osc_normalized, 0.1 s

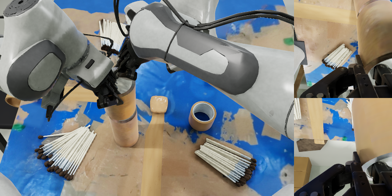R 383 88 378, -5 58 -81, -100 -9 -1, 16. L 303 74 373, 4 -37 -93, 99 12 -1, 15. Camera -60 -23 993, 51 3 -86, 5 -100 0

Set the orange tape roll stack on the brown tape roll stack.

[-0.002, -0.004, -0.007, 0.000, 0.000, 0.000, 0.99, 0.002, -0.003, -0.007, 0.000, 0.000, 0.000, 1.00]
